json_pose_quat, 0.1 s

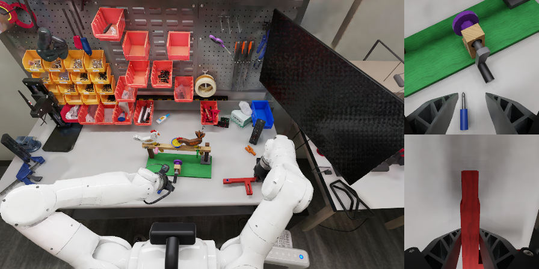R 417 -366 49, -1 12 -99, -100 -7 0, 18. L 376 91 97, 47 -15 -87, -48 -87 -11, 31. Camera -81 -61 1046, 62 -2 -78, 0 -100 3
{"right": {"position": [0.417, -0.366, 0.049], "rotation": [0.038, -0.730, 0.681, 0.044], "gripper": 0.018}, "left": {"position": [0.376, 0.091, 0.097], "rotation": [0.009, 0.933, -0.254, 0.256], "gripper": 0.031}}

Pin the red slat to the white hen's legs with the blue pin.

{"right": {"gripper": 0.000}, "left": {"position": [0.369, 0.105, 0.080], "rotation": [0.020, 0.942, -0.236, 0.236], "gripper": 0.030}}
